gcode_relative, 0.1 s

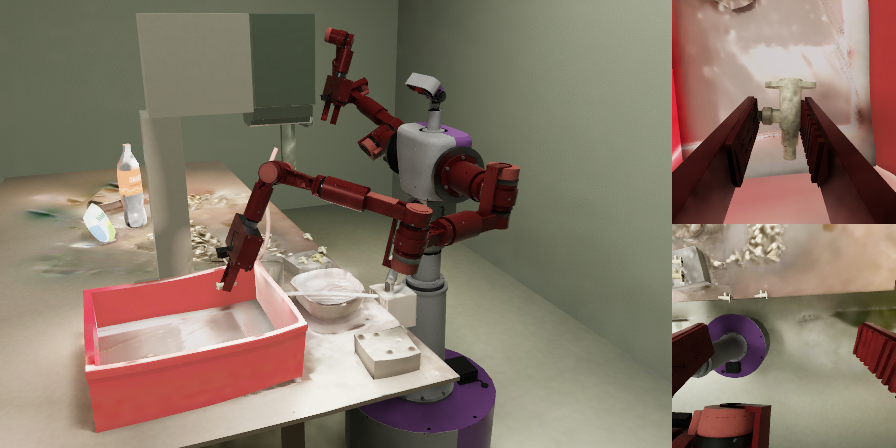R 193 -463 435, 30 3 -95, 1 -100 -3, 92. L 741 333 196, 39 -2 -92, -5 -100 1, 26. Camera 943 1678 838, -32 -88 -34, -94 34 0

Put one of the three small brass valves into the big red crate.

T2 G91 G1 X8.3 Y0.8 Z-25.1 A0.1 B0.1 C0.8 S12.3
